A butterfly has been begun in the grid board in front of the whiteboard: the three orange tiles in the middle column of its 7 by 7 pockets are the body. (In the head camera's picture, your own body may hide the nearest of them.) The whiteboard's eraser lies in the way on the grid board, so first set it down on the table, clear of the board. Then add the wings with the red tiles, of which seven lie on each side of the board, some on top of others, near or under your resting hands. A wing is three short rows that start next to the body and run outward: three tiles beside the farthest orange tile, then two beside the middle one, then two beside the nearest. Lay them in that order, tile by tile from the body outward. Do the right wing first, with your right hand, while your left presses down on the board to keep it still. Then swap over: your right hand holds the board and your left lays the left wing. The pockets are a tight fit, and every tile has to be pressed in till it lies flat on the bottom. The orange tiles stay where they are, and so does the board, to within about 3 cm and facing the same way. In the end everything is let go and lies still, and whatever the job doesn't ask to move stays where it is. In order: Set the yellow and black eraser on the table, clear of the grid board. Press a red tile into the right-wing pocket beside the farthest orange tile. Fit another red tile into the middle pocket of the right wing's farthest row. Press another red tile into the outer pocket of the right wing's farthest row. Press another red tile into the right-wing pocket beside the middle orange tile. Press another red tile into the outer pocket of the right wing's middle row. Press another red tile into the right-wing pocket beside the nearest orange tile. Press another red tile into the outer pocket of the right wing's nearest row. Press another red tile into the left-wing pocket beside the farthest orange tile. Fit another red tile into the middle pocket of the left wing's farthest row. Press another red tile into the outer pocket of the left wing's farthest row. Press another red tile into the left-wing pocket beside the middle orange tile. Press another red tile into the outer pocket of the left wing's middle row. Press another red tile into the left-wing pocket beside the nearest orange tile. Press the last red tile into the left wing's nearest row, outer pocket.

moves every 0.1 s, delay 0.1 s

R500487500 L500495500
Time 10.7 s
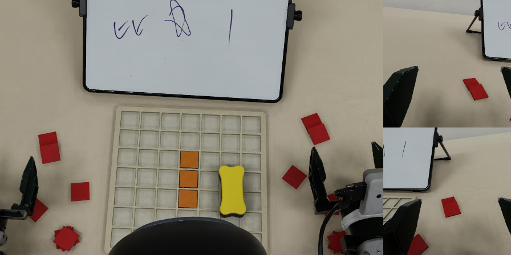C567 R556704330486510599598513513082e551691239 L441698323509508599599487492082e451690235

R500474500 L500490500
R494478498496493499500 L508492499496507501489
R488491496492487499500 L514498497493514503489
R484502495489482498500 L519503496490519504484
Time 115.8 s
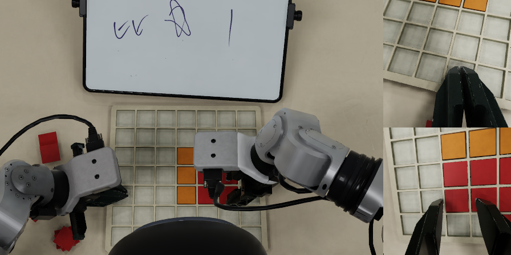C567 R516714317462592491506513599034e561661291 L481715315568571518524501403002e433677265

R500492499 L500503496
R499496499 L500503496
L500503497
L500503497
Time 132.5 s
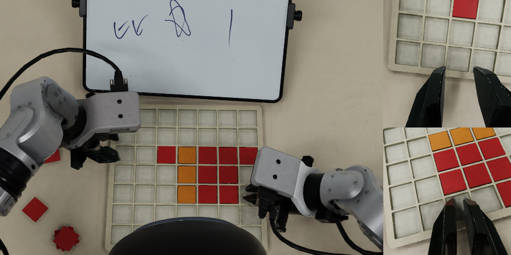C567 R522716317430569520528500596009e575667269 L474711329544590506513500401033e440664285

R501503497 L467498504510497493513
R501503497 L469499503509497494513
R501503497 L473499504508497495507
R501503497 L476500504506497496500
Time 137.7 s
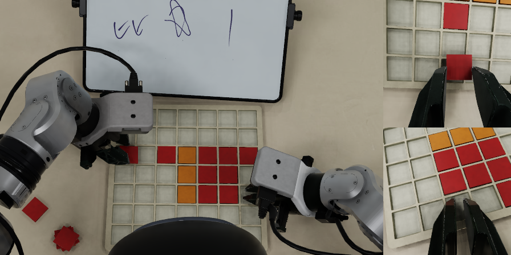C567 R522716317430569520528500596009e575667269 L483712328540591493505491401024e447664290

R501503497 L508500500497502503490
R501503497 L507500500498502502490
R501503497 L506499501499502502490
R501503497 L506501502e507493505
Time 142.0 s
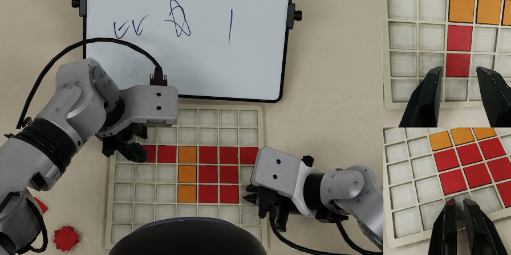C567 R522716317430569520528500596009e575667269 L487712330537592491504488401034e453661294

R501503497 L501498500
R501503497 L501498500
R501503497 L501498500
R501503497
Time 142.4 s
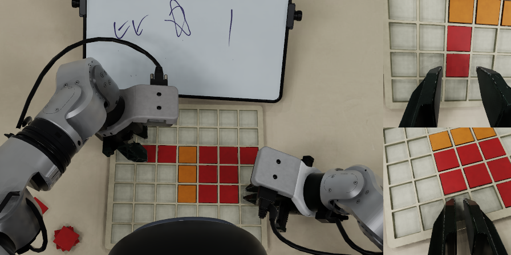C567 R522716317430569520528500596009e575667269 L487712330537592491504488401034e454661294

R501503497
R501503497
R501503497
R501503497 L503506500500500500475
R501503497 L505511499500500500475
R501503497 L503513499500500500487
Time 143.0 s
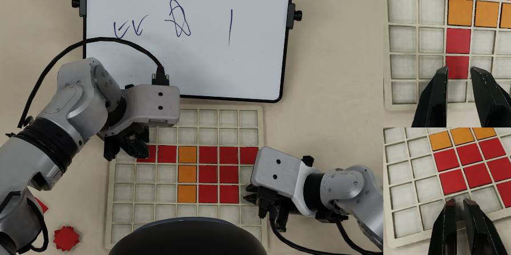C567 R522716317430569520528500596009e575667269 L489713330538592490503488401009e454661294

R501503497 L499512499
R501503497 L498509500
R501503497 L499508500
R501503497 L498506499
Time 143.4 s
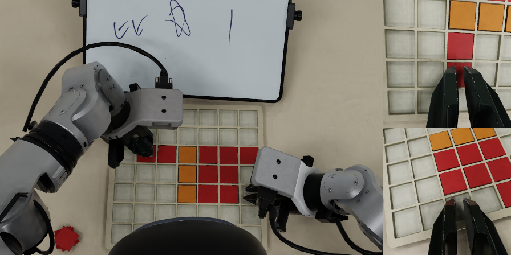C567 R522716317430569520528500596009e575667269 L489714330539592490503488401008e455662294

R501503497 L498505499
R501503497 L497499499
R501503497 L498494499
R501503497 L494490496500497500500
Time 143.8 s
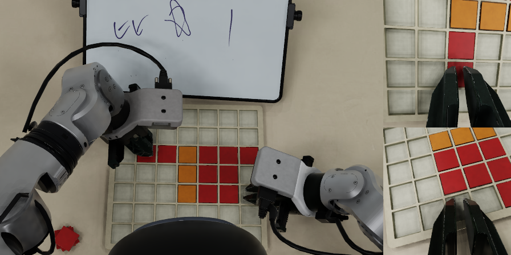C567 R522716317430569520528500596009e575667269 L488714330538592491504488401008e453662293

R501503497 L490487494501494499500
R501504497 L482489490502488497506
R501503497 L478492486502484495506
R501503497 L475494485503482494511
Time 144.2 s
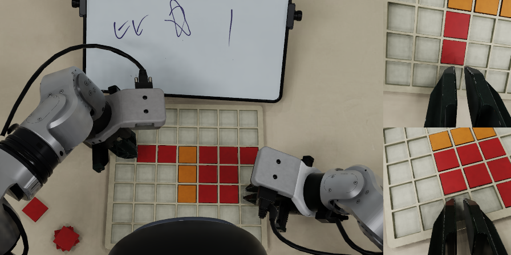C567 R522716317430569520528500596009e575667269 L479711326540592499520490403014e443662288

R501504497 L477494486504482494508e464501474
R501503497 L476494487505481494512e467501472
R501503497 L475495486505481494509
R501504497 L475496486505481494512
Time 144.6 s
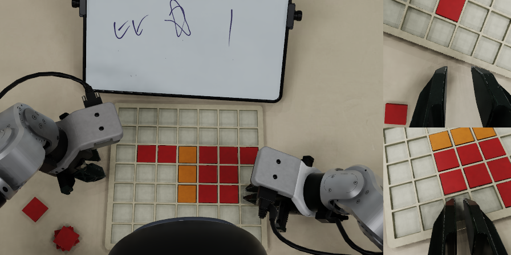C567 R522716317430569520528500596009e575667269 L470711320543590511540492409027e432663278

R501503497 L475494489507482495508
R501503497 L473495490507481496511
R501504497 L474495491507482496508
R501503497 L483494496506488497505
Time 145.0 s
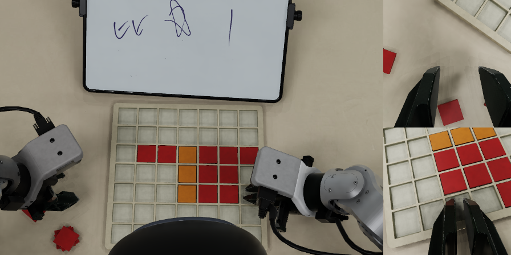C567 R522716317430569520528500596009e575667269 L459712314541587527561495421042e425664265

R501503497 L485495498506490498500
R501504497 L485498497506490498500
R501503497 L483501495504490498500
R501503497 L487498498505492499500
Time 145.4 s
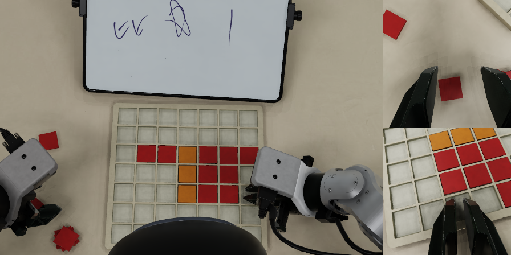C567 R522716317430569520528500596009e575667269 L454712312539585535570497429042e423664257

R501504497 L491497500503495500500
R501503497 L493500499502496500500
R501503497 L493503498502496500500
R501504497 L492505496501496500500
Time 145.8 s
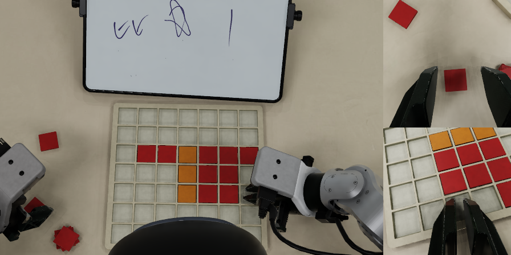C567 R522716317430569520528500596009e575667269 L451712311537584539574499432042e422664254

R501503497 L493504497502496499500
R501503497 L493504497502496499500
R501503497 L493505498501496499500
R501503497 L495503499501497500500
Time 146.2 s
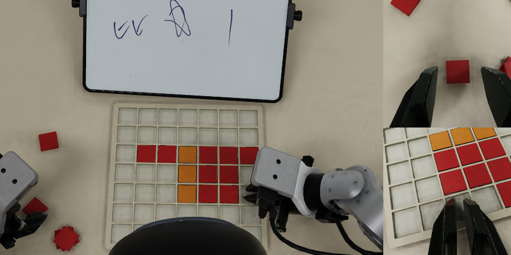C567 R522716317430569520528500596009e575667269 L450713311537583542576499435042e422664252

R501503497 L496502499
R501503497 L497502498
R501503497 L498501498
R501503497 L498502498
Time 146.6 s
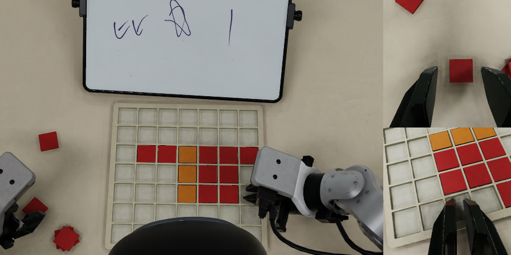C567 R522716317430569520528500596009e575667269 L449713311536583543577500436042e422664251

R501503497 L498502498
R501503497 L499501499
R501503497
R501503497
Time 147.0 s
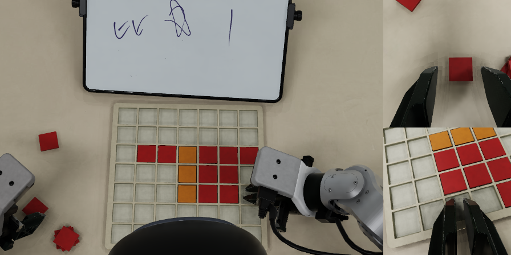C567 R522716317430569520528500596009e575667269 L449714310536583543577500436042e423665250

R501503497 L500505498
R501503497 L501510497500498500500
R501503497 L501510498500498500493
R501503497 L500507499499499501493
R501503497 L499503500499500501493
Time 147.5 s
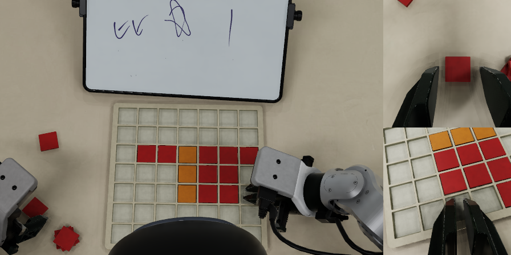C567 R522716317430569520528500596009e575667269 L450716310536583544578499437036e423666250

R501503497 L499502499
R501503497 L499502499
R501503497 L499502499
R501503497 L499502499
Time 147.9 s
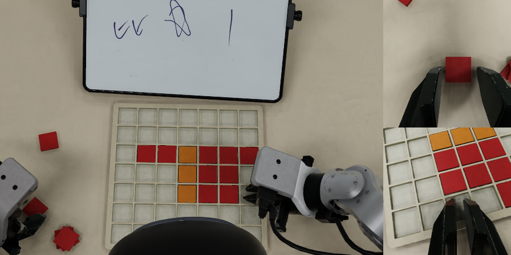C567 R522716317430569520528500596009e575667269 L450716310535583543578499437034e423666250

R501503497
R501503497 L500500500500500500479
R501503497 L500500500500500500479
R501503497 L500500500500500500489
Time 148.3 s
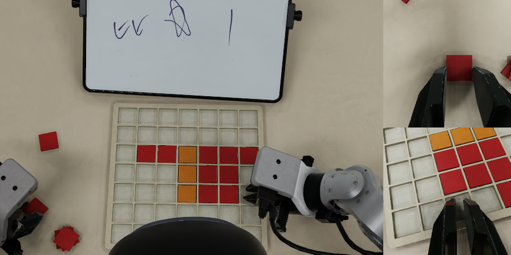C567 R522716317430569520528500596009e575667269 L450717310535583543578500437024e423666250

R501503497 L500500500500500500489
R501503497 L500500500500500500489
R501503497 L500496500
R501503497 L500493500
R501503497 L504486503499504500490
R501503497 L510480506499507500490
R501503497 L518484509496514501490
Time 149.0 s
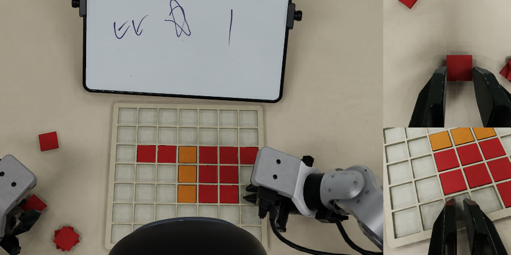C567 R522716317430569520528500596009e575667269 L451711313537583541574500433024e423664255

R501503497 L524491508493519501490
R501503497 L523499510492521503490
R501503497 L521505508491520504490
R501503497 L521507508492520505490
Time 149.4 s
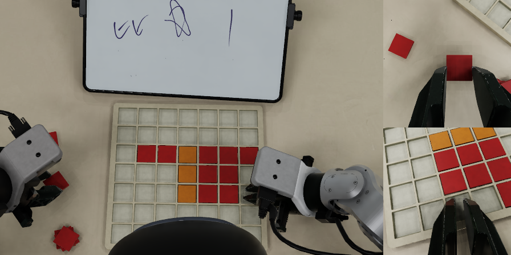C567 R522716317430569520528500596009e575667269 L461708318544586525555496416024e426662267

R501503497 L521507509493521505490
R501503497 L521507510493521505490
R501503497 L521506512494522506490
R501503497 L519506512495521506490
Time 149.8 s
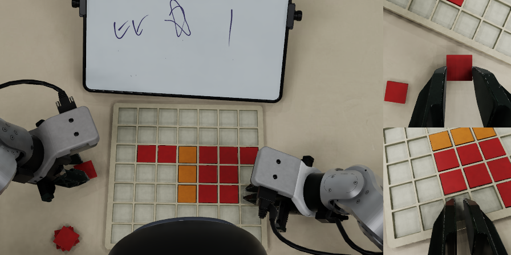C567 R522716317430569520528500596009e575667269 L469709322545589509534492406024e432662278

R501503497 L517506512496519506490
R501503497 L511505509497514505490
R501503497 L508504508498511504490
R501503497 L507503508499510503490
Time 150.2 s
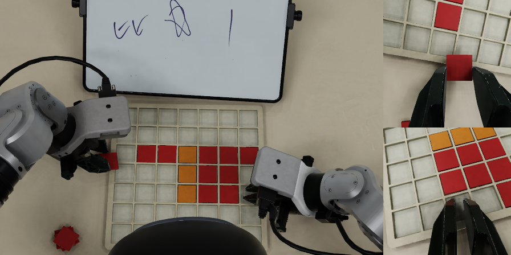C567 R522716317430569520528500596009e575667269 L475711325541591496515489402024e440661287

R501503497 L509502508499509502490
R501503497 L507501507500508502490
R501503497 L506500506500507502490
R501503497 L505499506500506502490
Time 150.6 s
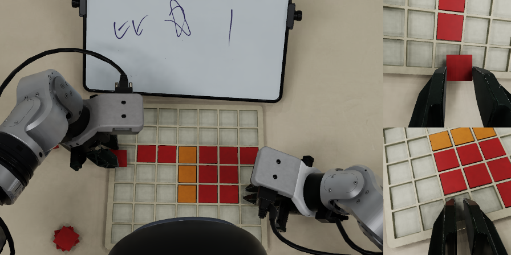C567 R522716317430569520528500596009e575667269 L478713327539592490506487401024e445661290

R501503497 L505501506501504501490
R501503497 L504503505
R501503497 L503502504
R501503497 L502500504
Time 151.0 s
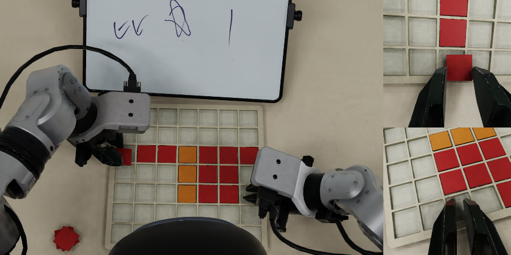C567 R522716317430569520528500596009e575667269 L479714328538592489503487401024e448662292

R501503497 L501498503
R501503497 L501498502
R501503497 L501498502
R501503497 L501498502
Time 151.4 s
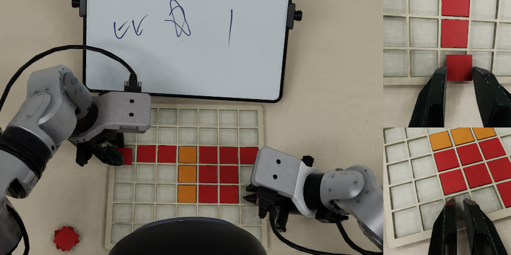C567 R522716317430569520528500596009e575667269 L479714329537592489503487401024e448662292

R501503497 L501498502
R501503497 L501498502
R501503497 L501498501
R501503497
R501503497
